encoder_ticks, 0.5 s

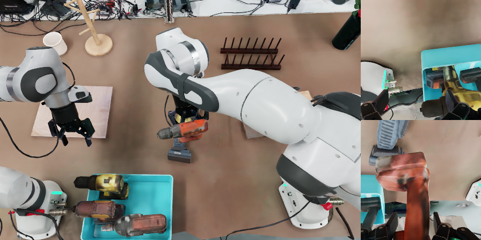R joints -69 -33 113 -103 41 75 28, 179 -85 252, -59 -22 -78, 15 -97 17, 58. L joints -14 -29 -17 -156 -26 96 -8, 154 333 223, -55 -7 -83, -9 -98 15, 88. Camera -155 -28 1072, 42 -1 -91, -4 -100 -1
1263,1678,3337,880,2520,2897,2369,58,1887,1717,1852,274,1752,3145,1953,88

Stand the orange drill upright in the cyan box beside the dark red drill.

1223,1655,3384,895,2642,2848,2457,18,1887,1717,1852,274,1752,3145,1953,88
